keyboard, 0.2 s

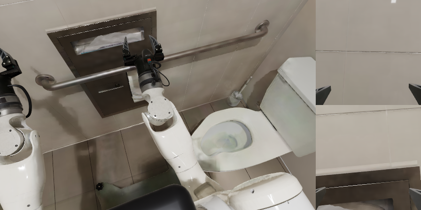R -73 487 542, -26 -19 95, 96 9 28, 84. L -529 415 407, -41 -35 84, 91 -6 42, 84. Camera 691, 0 88 48, 100 0 0

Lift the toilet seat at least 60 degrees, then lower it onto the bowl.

R> d25 f39 s16 k2 q1 j2
